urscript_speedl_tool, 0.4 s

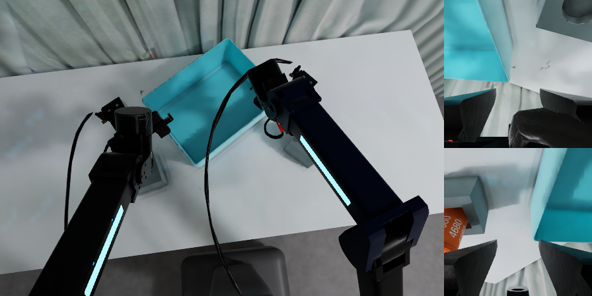R 150 664 280, 23 91 35, -74 -7 67, 52. L -198 644 224, -21 78 58, -84 16 -52, 57. Camera 827, 0 96 26, 100 0 0

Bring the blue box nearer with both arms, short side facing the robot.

speedl(in_tool([0.025, 0.056, 0.020, 0.01, -0.15, 0.17]), a=5) # right
rq_move(131) # right
speedl(in_tool([-0.039, -0.057, 0.081, -0.13, 0.34, -0.11]), a=5) # left
rq_move(132) # left
